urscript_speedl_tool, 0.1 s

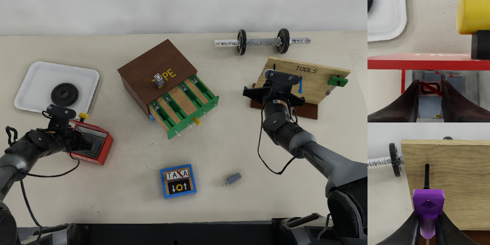R 262 701 416, 17 51 84, 98 1 -20, 16. L -317 781 280, 10 89 44, 96 3 -26, 22. Camera 865, 0 92 38, 100 -1 0

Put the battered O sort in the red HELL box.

speedl(in_tool([0.000, 0.000, 0.000, 0.00, 0.00, 0.00]), a=5) # right
rq_move(255) # right
speedl(in_tool([-0.014, -0.001, 0.028, -0.02, 0.00, 0.00]), a=5) # left
rq_move(227) # left
